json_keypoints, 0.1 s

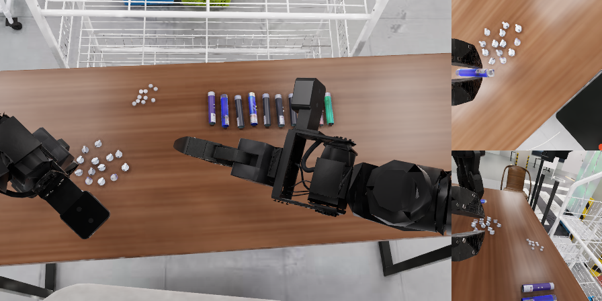R 421 2 153, 40 77 -50, 5 -56 -83, 19. L 395 206 103, 16 4 -99, -69 72 -8, 13. Camera 145 -10 901, 34 -6 -94, -6 -100 5
{"right": {"points": [373.7, -90.5, 213.1, 420.1, 13.1, 169.6, 422.2, -8.8, 137.2]}, "left": {"points": [374.9, 200.5, 221.1, 383.4, 217.6, 101.5, 405.9, 194.2, 104.2]}}

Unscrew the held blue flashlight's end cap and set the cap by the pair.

{"right": {"points": [383.6, -62.2, 216.3, 429.4, 41.9, 173.0, 431.3, 19.3, 139.5]}, "left": {"points": [400.9, 189.1, 229.7, 412.1, 195.0, 110.0, 426.7, 181.5, 112.3]}}
